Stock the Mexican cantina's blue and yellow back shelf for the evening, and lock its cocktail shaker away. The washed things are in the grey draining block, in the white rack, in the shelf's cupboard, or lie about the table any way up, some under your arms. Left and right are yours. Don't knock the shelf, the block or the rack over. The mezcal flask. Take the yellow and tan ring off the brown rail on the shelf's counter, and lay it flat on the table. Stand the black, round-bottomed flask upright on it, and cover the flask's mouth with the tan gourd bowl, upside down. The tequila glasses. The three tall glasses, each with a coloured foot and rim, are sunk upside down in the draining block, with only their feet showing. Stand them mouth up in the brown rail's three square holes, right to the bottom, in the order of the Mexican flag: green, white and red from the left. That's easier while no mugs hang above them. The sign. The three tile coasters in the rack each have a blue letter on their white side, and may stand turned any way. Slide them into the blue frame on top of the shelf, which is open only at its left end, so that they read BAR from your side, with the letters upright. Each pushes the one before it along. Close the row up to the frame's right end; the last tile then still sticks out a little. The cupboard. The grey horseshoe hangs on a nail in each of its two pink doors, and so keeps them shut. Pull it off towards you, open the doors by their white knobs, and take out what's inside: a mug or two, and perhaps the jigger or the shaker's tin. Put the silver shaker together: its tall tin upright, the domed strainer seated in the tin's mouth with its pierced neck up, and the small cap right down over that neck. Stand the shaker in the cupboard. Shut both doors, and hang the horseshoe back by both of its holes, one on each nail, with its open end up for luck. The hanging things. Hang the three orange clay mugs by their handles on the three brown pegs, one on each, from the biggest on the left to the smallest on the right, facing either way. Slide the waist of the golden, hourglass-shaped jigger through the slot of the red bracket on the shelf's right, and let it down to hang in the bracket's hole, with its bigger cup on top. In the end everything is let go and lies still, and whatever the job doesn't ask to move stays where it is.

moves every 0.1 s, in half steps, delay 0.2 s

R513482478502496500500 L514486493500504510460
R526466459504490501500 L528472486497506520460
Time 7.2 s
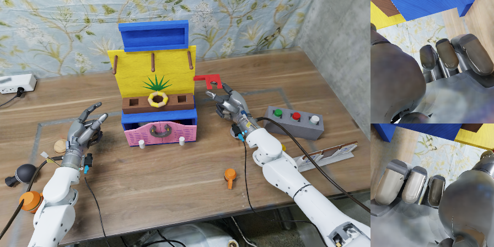C555 R516654398404488526482454413094e591635266 L428657375582485555457547577083e417634229

R534458448504488501500 L535462483499508524466
R535458446504490501500 L541464481499508524485
R533458444504490501500 L539466480497508522494
R533460444504488501500 L539466480497510522500
R533460446504488501500 L539464482499510524500
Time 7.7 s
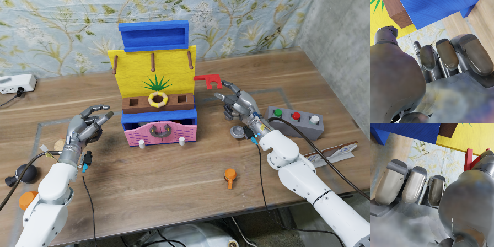C555 R523644387403486517490457410094e600632260 L435650372586501551453540579036e411630224

R535458446504490501500 L537462482499508524500
R533456446504490501500 L539464480499508524500
R532454448506488501500 L539466482499508524500
R534454448506488501500 L537466484499508524500
R536454451504488501500 L536466486499508524500
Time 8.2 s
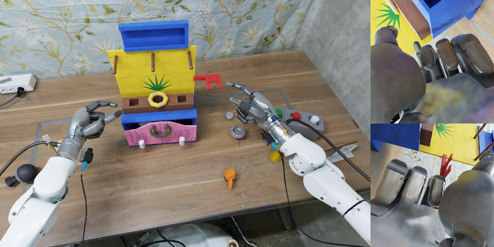C555 R531633373402484505502460408094e613625251 L445641367587523544451531581036e403624221

R535454453504488501500 L542466489498510528500
R535450455506488499500 L549470491497512532500
R535448457506488499500 L553476494498514534500
R536446459506486501500 L552484498498514536500
R536446461506486501500 L551496503496512536500
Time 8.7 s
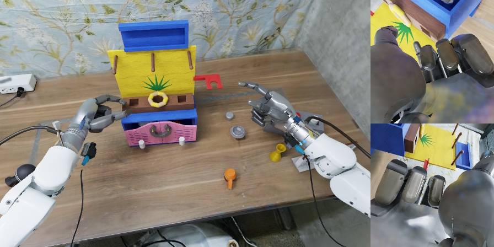C555 R539622362402482495511463408094e620617245 L454636365582545536451521584036e398618224

R537446463506488501500 L550500505496512534500
R535442465506486501500 L552508508496514534500
R534442467506486501500 L549512511496514536500
R522464483504492499500 L533506508499508520500
R520470484504494499500 L531504507500508516500
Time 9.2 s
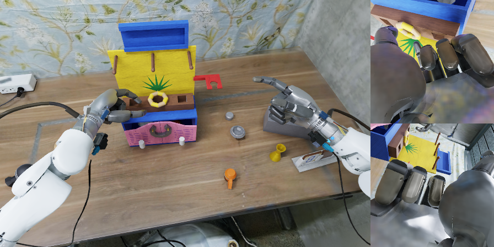C555 R547608353404480481524468408094e626610241 L464638367566570526455509589036e396613235

R521468480504490501500 L527514508497508522500
R523464481504490501500 L529510509497508522500
R514480491 L519504504499504512500
R512484492 L516506502498504510500
R512484491500496500500 L516506504497504512500
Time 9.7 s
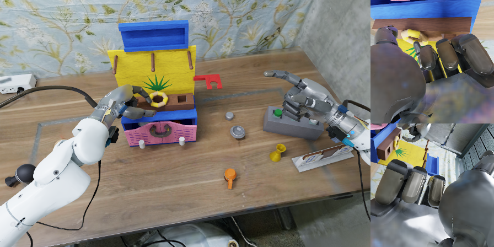C555 R551601349405481475530471409094e628607240 L470640368556579522459504591036e397611244

R511480488502494500500 L515504506500504510500
R510486494 L513504505500502508500
R509488496502498500500 L510506502498502508500
R508488494 L510504502498504508500
R509488496500496500500 L507504504500502508500
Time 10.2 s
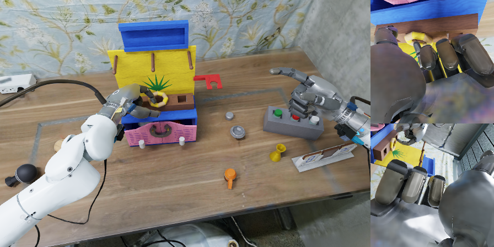C555 R553597346406481472533472410094e629605240 L473641369550584520461502592036e398609248

R510488494 L507504504500502508500
R507494497 L508504502
R502498498
hold
hold
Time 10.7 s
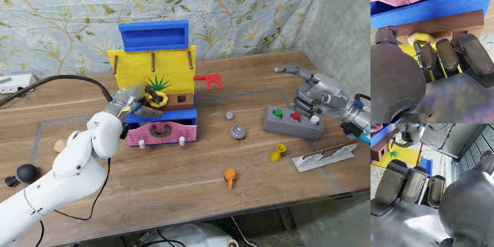C555 R555595346407481470535472410094e629605239 L475642369546587519462500593036e399608252

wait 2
L498498516
L495498530
L495498530
L499504524
L504510519
L503510515
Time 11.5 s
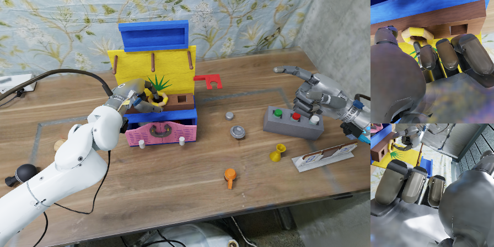C555 R555595345407481470535472410094e629605239 L474642375546587519462500593036e401608254

L501508513
L504508509
L507510506
L508514502
L506510501
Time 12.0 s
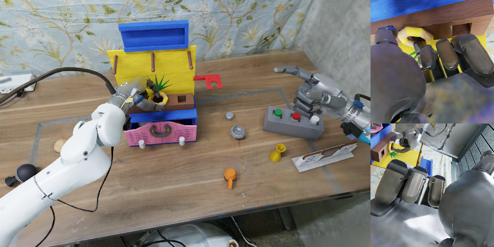C555 R555595345407481470535472410094e629605239 L475645378546587519462500593036e403609256

L502506498
hold
hold
hold
L500502500500500500464
L500500500500500500464
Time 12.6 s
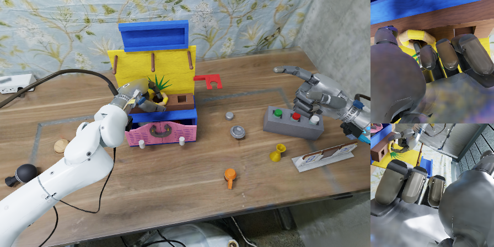C555 R555595345407481470535472410094e629605239 L476646378546587519462500593036e403610256

L500500500500500500492
L500500500500500500493
L500500500500500500493
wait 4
R515522514507500487460 L501482486
R531544528510500474460 L502464472
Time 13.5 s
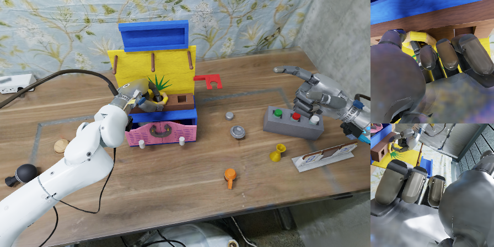C555 R555595345407481470535472410094e629604240 L476646378546587519462500593010e403609256

R532536530509502478485 L503466476
R530532529509502479500 L494486462
R531540528509502478500 L481502440498498500493
R530540529507502477500 L477508437
R529538527507502477500 L475512441500498498493
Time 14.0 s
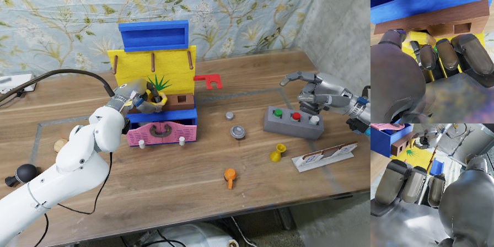C555 R561605351405502469529473408052e629602246 L474641369546587519462500592010e399608250

R529538527509502478500 L466516441500496498493
R532540530509502478500 L461524436
R520526519506500485500 L478514460
R520524519506500485500 L476514460500498500493
R524534522507500479500 L470514450
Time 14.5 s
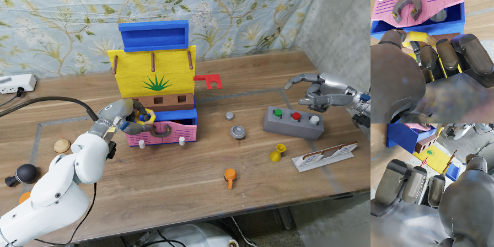C555 R568614357407521471523474406052e629600252 L466645355546587520460500591010e392606236

R531540528510502476500 L461524438500496502493
R520524519506502485500 L476514460
R520524519506502485500 L478516460498498500493
R524534522507500479500e491508521 L470518452
R531538528509502478500e490510524 L456528443500496500493
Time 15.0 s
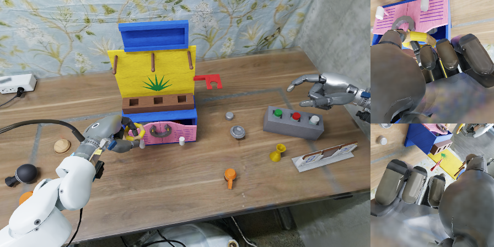C555 R573621361411537473519476405052e629599256 L460648345545586522458500591010e388601224

R520516521507502489500 L474518463e493480457
R520520521507502487500 L474522463e497480460
R523534524509500479500 L467524457500498500493
R531538528510502476500 L450536450498494502493
R520522519506502485500 L471524467
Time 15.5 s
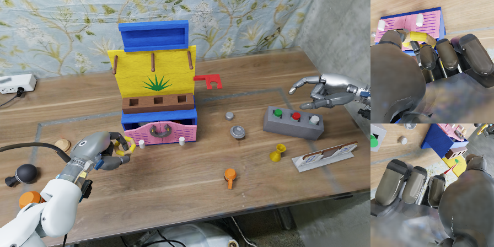C555 R579631367420555477514480403052e627600261 L450655332545586523455499589010e385592212

R520522519506502485500e493508515 L470528471
R526534522507500479500e489510520 L461532466500498500493e505486458
R528532529509502479500 L446546457498494502493
R518516521507502487500 L466530470
R519522517505500487500 L465532474e511510461
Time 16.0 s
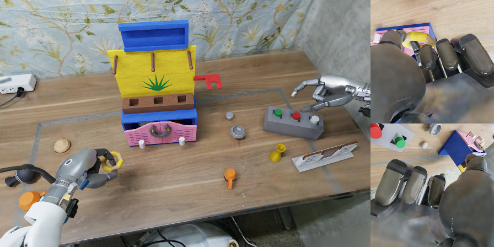C555 R585638372430568481510484402052e625600265 L441662324544587524453500588010e385586204

R526534522509500479500 L459536472500498500493e514524448
R531538528510502476500 L443552462498492498493
R519520517505500487500 L463532475
R519520517505500487500 L464532477
R526532522509502479500 L458534476500498500493e524538450
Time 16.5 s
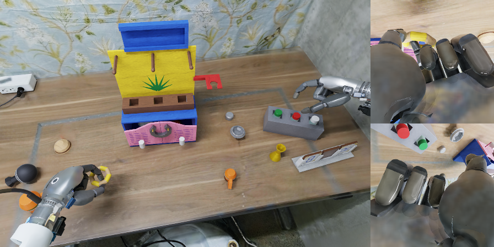C555 R589645376440578485508488401052e624600269 L433670318544587525451500587010e388588195

R527540525509502478500 L444550465498494502493e531548437
R517522514505500487500e491508510 L464534477498494500493
R518524519506500485500 L468532480500496500493
R525528524509500479500 L466536480e518524475
R523526524508502481500 L461546473498496500493e520530474
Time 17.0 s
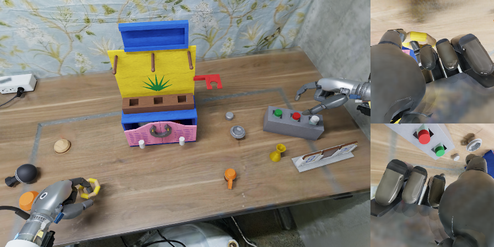C555 R595654381453588490506492400052e623600271 L425677313543586526450499586010e392594186

R515520516505500487500 L471534481
R515520514503500488500 L485522494
R515518514505500489500 L494518501
R514518511505500489500 L500518500
R510516509504500491500 L500516500e511520496
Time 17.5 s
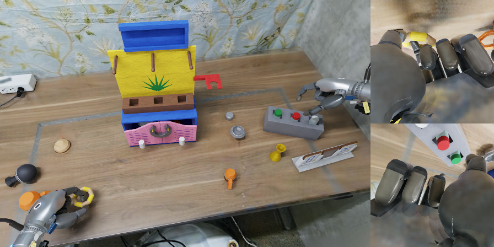C555 R600659385465594496505497400052e622600273 L419686309543587526448500585010e394598183

R508514508502500492500 L500512500e512518494
R508512508501500494500 L498510502
R508510508501502494500 L498510502
R509512506501502494500 L498510502
R505510503501500494500 L500508502
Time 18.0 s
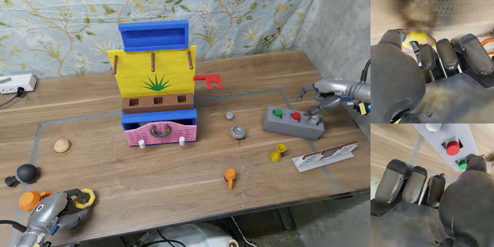C555 R602662388471596498504499400052e622600274 L419689308543587526448500585010e396601183

R503506503 L500504502
hold
hold
hold
hold
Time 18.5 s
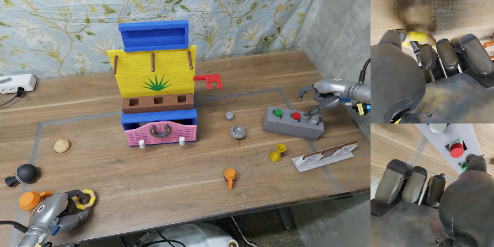C555 R602663388474596499504500400052e622600274 L419690308543587526448500585010e396602184

hold
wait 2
L500506500
L500512498
L501516496
L500516498502500498493
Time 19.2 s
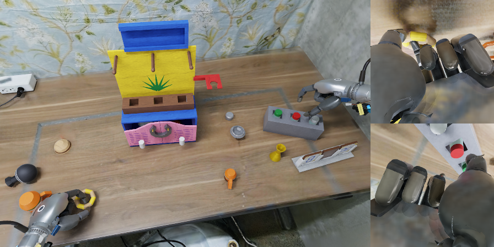C555 R603664388474597499504500400052e622600274 L419691309543587526448500585010e396603184

L500514498
L498516498
L500510498
L500500500
L500500500500500500493
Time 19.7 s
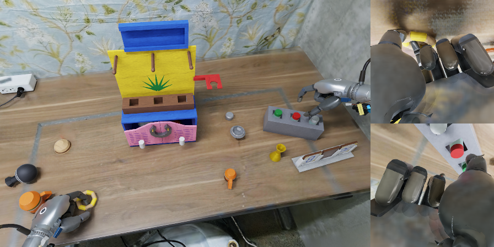C555 R603664388474597499504500400052e622600274 L419693309543586528448498585010e397605184

hold
hold
hold
hold
R494520499 L500500500500500500521
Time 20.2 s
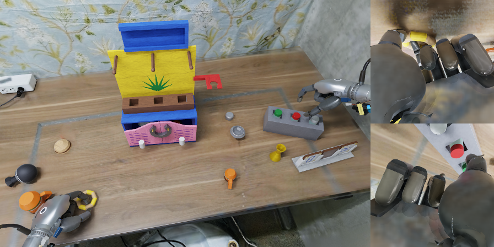C555 R603664388474597499504500400052e621601275 L419693309543586528448498586010e397604184

R488540497 L500500500500500500521
R483550494 L493490494500500500514
R484544496 L490480491
R490526500 L491482494
R494514499 L493480496
R498506500 L493480494
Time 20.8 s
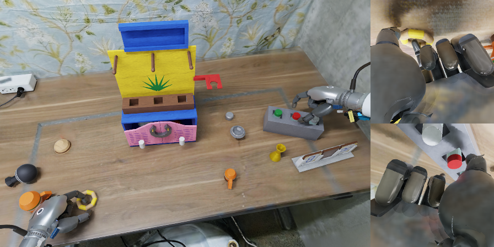C555 R600673388474597498504499400052e620604275 L418691308543586528448498585025e396602183

R498508500 L491480494
R496508499 L493484494
R496506501 L495486495
R498506502 L495486497
R498506500 L495486495
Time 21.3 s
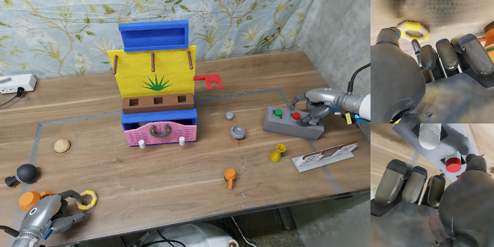C555 R600674388474597499504500400052e619604275 L416687307543586528448498585025e396599182

R498504500 L495488497
L498494498
hold
hold
hold
